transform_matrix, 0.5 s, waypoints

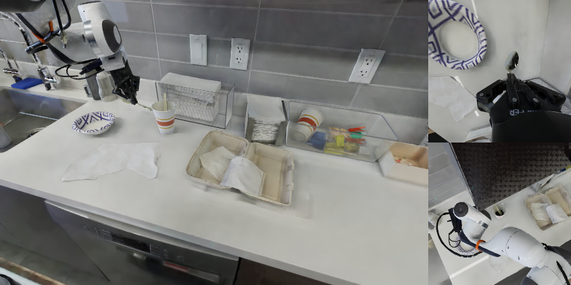R 676 174 258, 14 -9 -99, 97 -17 15, 8. Camera 26 -362 667, 75 21 -62, 29 -96 3
matrix: 0.182 0.973 0.141 0.676 0.982 -0.171 -0.085 0.174 -0.059 0.154 -0.986 0.258; gripper: 0.008

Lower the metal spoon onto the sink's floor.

matrix: 0.084 0.985 0.148 0.614 0.996 -0.078 -0.047 0.344 -0.035 0.151 -0.988 0.257; gripper: 0.000
